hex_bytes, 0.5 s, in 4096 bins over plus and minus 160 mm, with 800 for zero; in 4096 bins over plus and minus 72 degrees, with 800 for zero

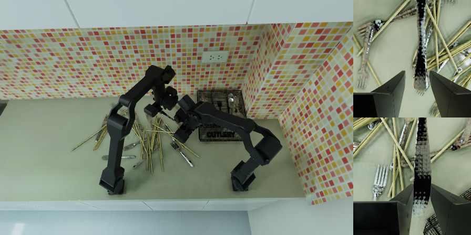R 24 809 445, -27 94 21, 60 -1 80, 17. L -94 781 542, 2 100 -6, -61 -3 -79, 31. Camera 896, -2 84 53, 100 3 0

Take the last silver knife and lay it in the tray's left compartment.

7D08E17DE7D27E08B6FFF71A88369B8297FC805674
